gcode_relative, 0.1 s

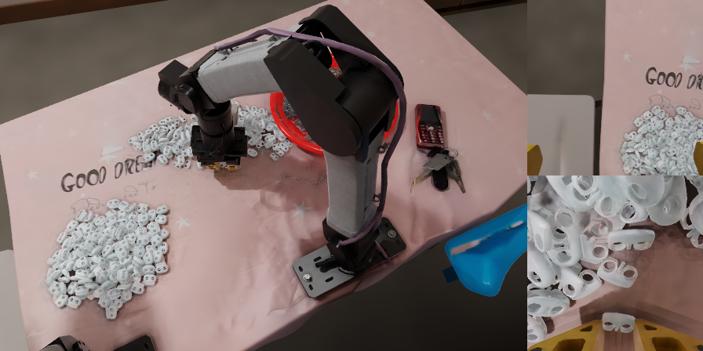R 266 -103 11, -3 0 -100, -44 -90 1, 17. L 282 272 305, 49 0 -87, 0 -100 0, 94. Camera -120 0 699, 42 -21 -88, -44 -90 0

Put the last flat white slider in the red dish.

T1 G91 G1 X0.8 Y0.5 Z2.6 A0.0 B0.0 C0.0 S7.9
